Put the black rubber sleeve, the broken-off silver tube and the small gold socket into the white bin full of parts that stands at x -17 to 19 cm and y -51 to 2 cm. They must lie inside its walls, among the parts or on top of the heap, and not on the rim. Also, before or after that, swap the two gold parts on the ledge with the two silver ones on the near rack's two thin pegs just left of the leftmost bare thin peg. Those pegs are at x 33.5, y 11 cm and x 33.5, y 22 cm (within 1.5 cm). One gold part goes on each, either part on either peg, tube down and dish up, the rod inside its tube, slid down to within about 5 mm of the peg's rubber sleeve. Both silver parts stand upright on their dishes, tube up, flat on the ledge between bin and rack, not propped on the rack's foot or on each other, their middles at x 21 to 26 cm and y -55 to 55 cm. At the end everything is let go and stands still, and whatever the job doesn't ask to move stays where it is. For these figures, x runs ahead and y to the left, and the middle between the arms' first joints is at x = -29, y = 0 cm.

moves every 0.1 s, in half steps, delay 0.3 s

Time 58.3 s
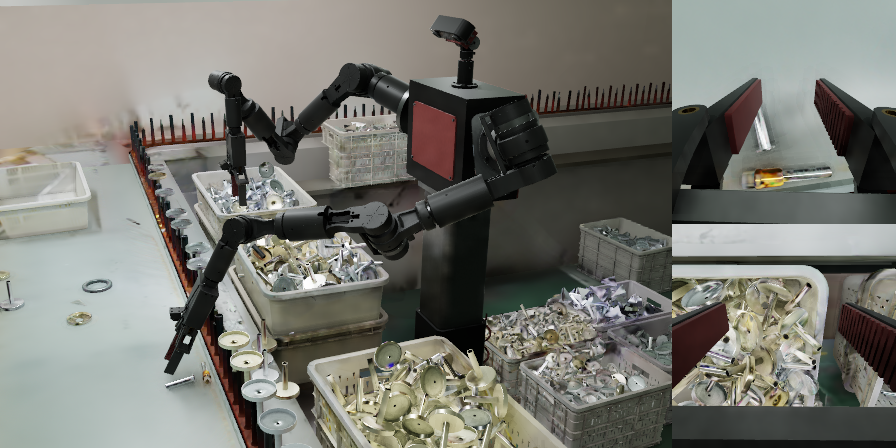C520 R425683787501600501466499594086e458651827 L401728625455589494480497598046e521635614

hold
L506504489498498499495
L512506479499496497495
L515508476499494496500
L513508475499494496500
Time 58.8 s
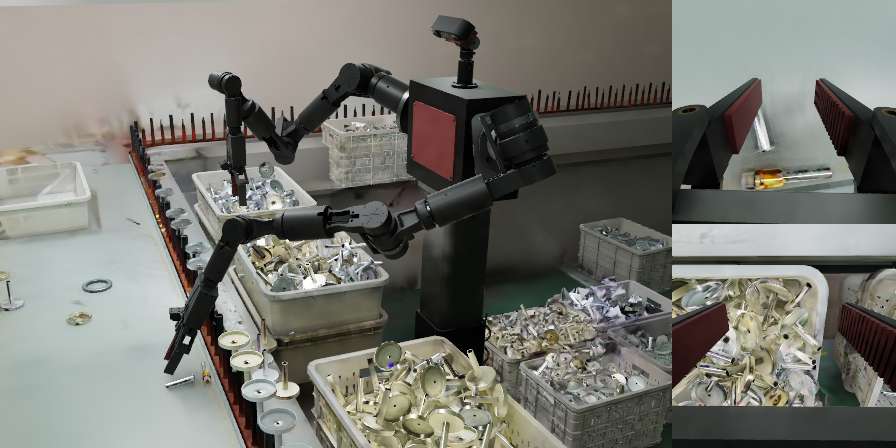C520 R425683787501600501466499594086e458651827 L401728624455589494480497598046e521635614

L513508475499496496500
L513508475499496496500
L513508477499494496500
L503512491
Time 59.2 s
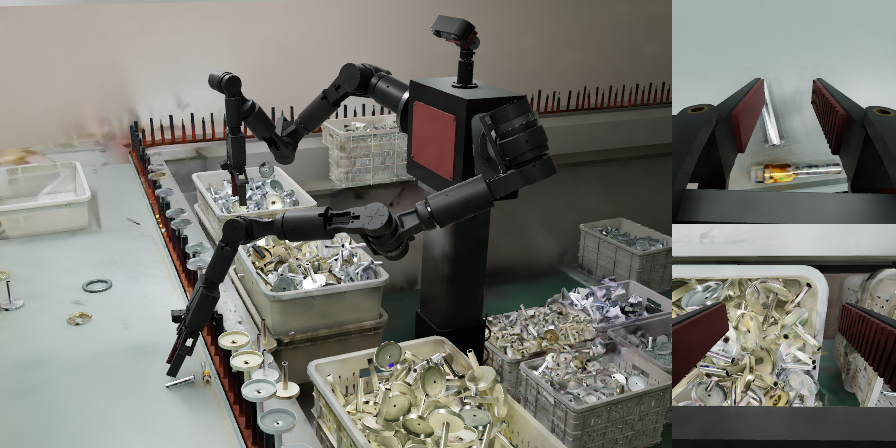C520 R425683787501600501466499594086e458651827 L404729621457590492478498597041e521635613

L496518501
L494518504
L495512507
L497510503
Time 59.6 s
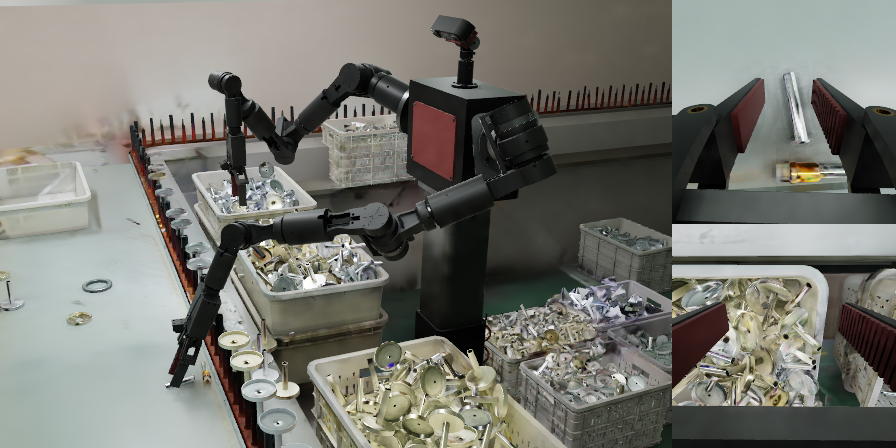C520 R425683787501600501466499594086e458651827 L405732616460591490474500597041e521635614

L499506502502500501495
L501502503502500501495
L501502498500500500490
L501500498500500500490
